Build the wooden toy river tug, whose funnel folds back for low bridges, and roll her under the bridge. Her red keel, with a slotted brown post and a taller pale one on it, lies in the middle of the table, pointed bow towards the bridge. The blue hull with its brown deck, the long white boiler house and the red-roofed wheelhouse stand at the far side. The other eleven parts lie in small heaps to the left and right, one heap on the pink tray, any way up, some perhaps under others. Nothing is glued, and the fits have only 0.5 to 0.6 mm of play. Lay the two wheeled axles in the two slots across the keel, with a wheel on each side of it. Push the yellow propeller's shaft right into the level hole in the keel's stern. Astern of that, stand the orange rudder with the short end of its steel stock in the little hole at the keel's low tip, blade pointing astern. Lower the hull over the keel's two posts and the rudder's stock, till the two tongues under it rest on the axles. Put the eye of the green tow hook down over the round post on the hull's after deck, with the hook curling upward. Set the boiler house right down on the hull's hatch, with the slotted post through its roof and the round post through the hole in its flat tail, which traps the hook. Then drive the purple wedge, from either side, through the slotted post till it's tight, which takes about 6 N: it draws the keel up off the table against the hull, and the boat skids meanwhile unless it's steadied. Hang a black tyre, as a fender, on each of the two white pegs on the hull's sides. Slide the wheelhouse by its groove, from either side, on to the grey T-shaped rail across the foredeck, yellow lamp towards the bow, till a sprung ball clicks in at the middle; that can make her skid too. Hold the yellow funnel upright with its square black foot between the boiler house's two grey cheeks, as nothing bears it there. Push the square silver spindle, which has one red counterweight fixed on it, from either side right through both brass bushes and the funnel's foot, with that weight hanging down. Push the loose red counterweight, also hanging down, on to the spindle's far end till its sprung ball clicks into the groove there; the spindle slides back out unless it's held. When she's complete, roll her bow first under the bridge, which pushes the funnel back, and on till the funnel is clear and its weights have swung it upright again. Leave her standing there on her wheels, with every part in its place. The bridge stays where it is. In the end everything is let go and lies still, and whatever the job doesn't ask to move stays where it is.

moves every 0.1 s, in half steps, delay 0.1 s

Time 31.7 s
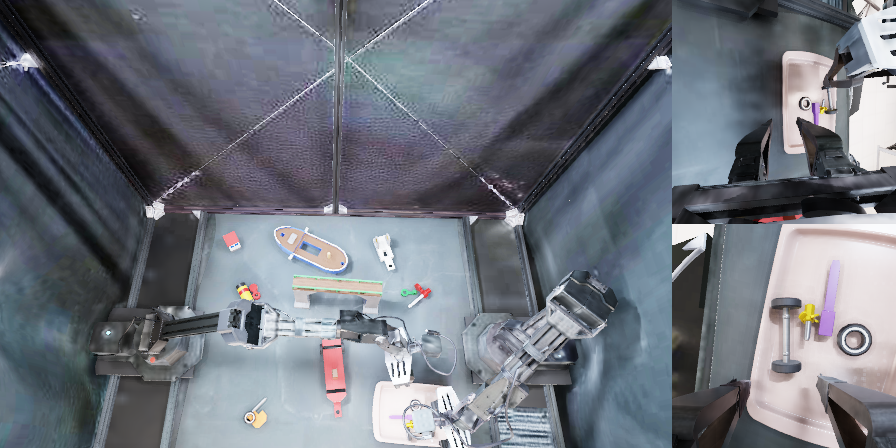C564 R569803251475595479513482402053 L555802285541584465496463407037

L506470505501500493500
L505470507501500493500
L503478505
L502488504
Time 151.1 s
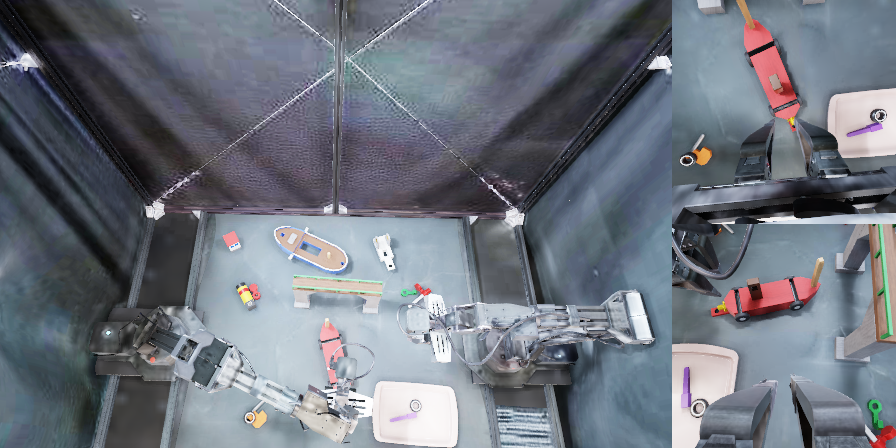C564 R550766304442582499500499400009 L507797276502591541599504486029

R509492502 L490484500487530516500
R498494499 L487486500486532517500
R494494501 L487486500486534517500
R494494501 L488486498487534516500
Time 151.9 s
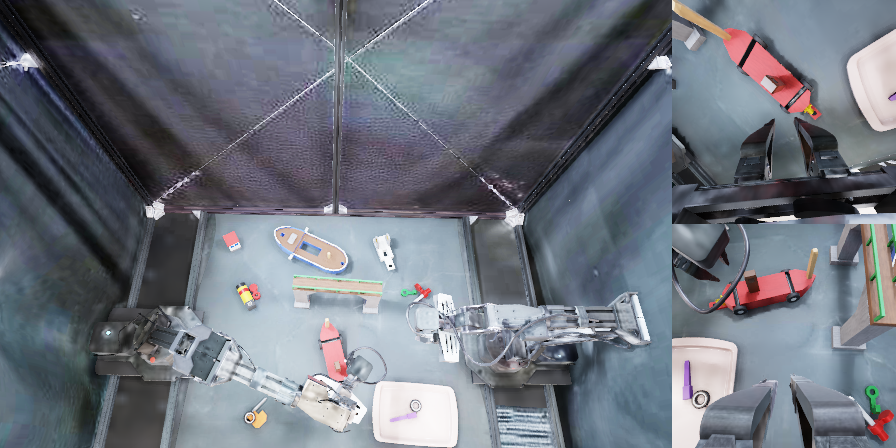C564 R553765304442582500498499400009 L501798277493595532579525444029

R496496499 L490486497484534513500
R496494502 L490486497483534512500
R497494500 L491486495483534512500
R497496500 L491486495481534511500
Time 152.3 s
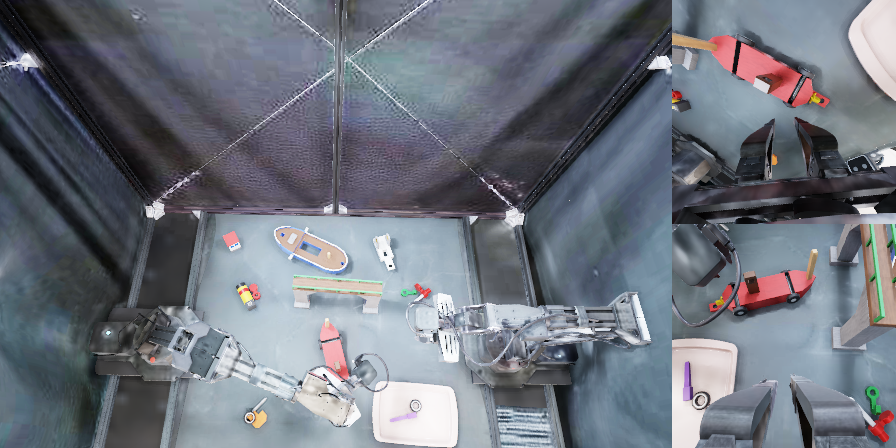C564 R553765304442582500498498400009 L499799277489596527563528427029

L490486497481536511500
L490484497481536511500
L493486497481534511500
L490486497480534509500
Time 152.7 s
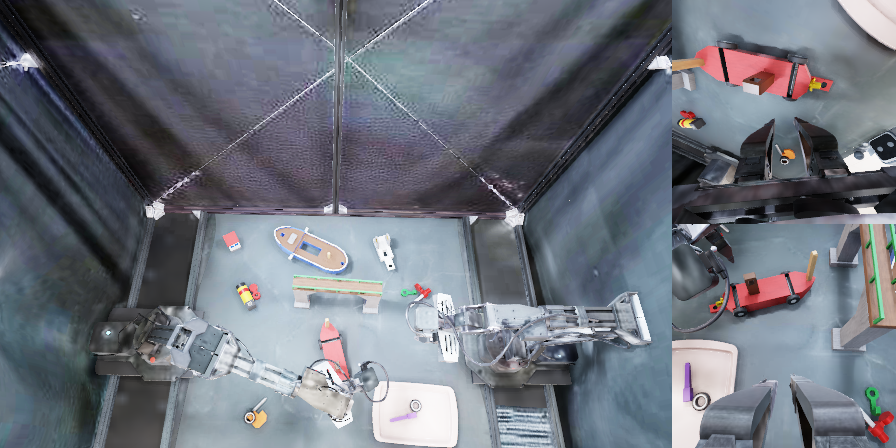C564 R553765304442581500498498400009 L496799277483596521537526411029

L490486497480534509500
L490486497478534508500
L491486495479534506500
L497484495486520501500
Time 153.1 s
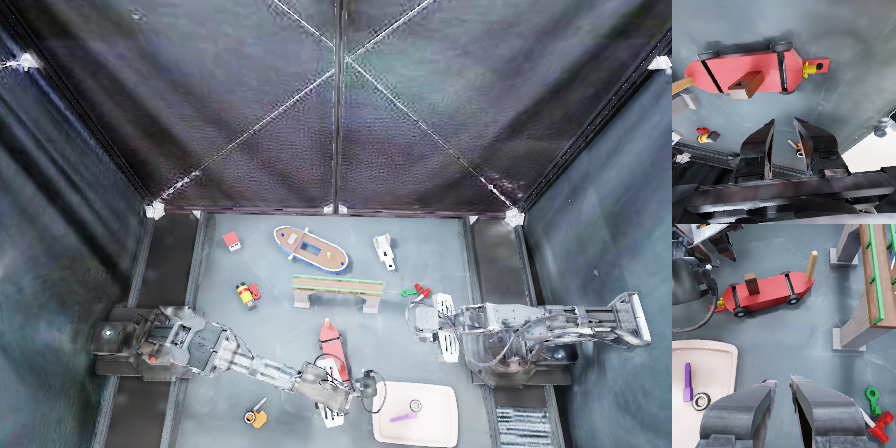C564 R553765304442581500498498400009 L494800278478596516512518402029

L502484494490506497500
L505484494494500495500
L507484495495498493500
L508484493495498493500
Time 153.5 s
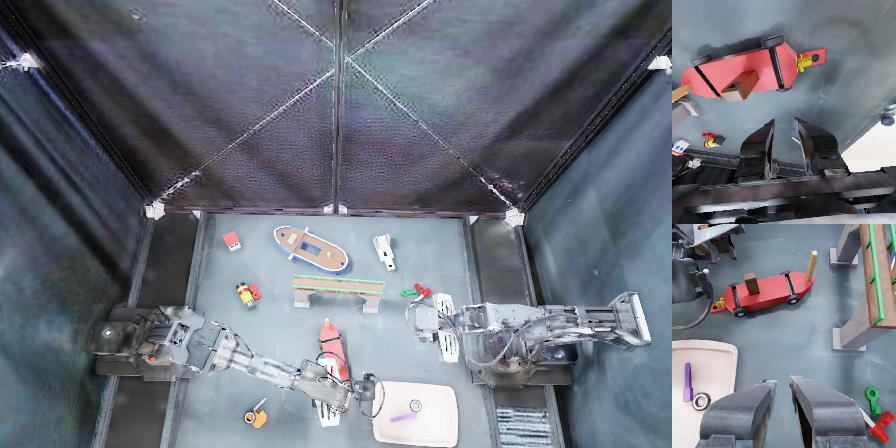C564 R553765304442581500498498400009 L493800278477596514505515401029

L508484493495498493500
L507488495497498495500
L504492498
L503496500
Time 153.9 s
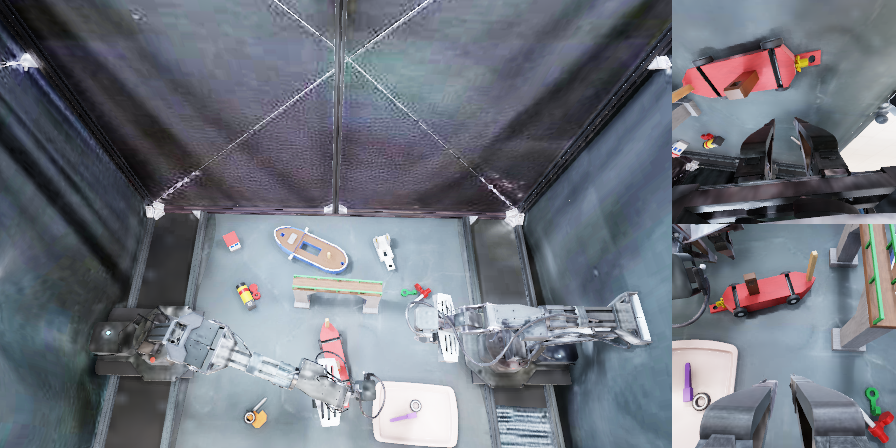C564 R553765304442581500498498400009 L493798277479597512506514401029

hold
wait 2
L494500501493514505500
L490502500487528510500
L486504499483536512500
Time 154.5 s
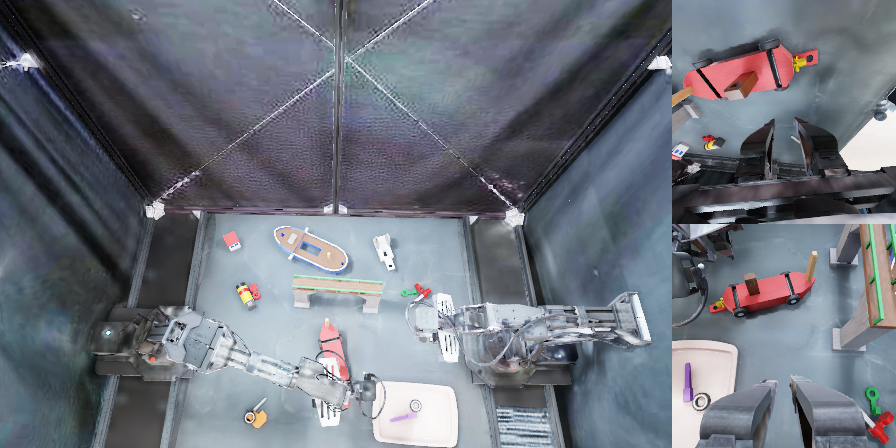C564 R552765304442581500498498400009 L493798277479597510501511401029

L483502499481538511500
L483502499481538511500
L484502497480538509500
L484504497480538509500
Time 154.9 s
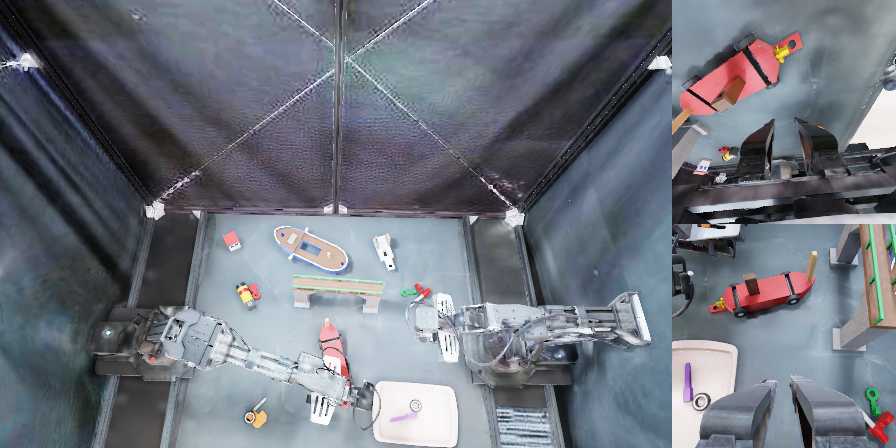C564 R552765304442581500498498400009 L491798277475597505476499403029

L484506497480538509500
L484504495478538508500
L484504495477538507500
L484504495477538507500
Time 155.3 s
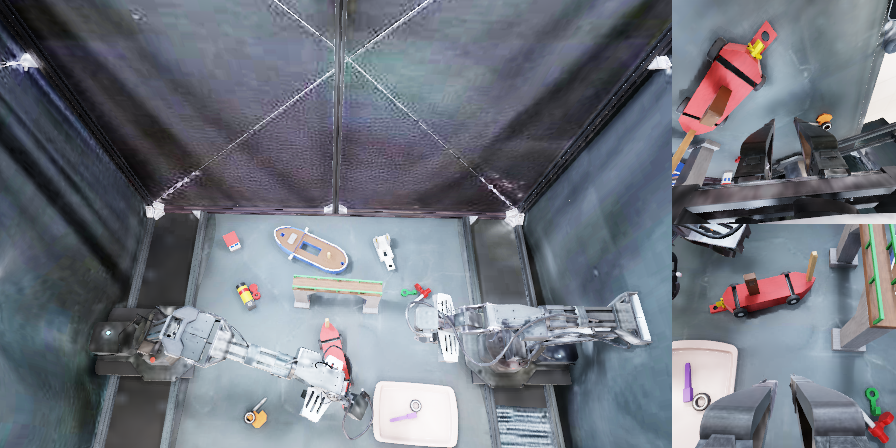C564 R552765304442581500498498400009 L489799276471596500454486412029

L485504496478538505500
L484504495478538505500
L483504492476538504500
L483504492475538503500
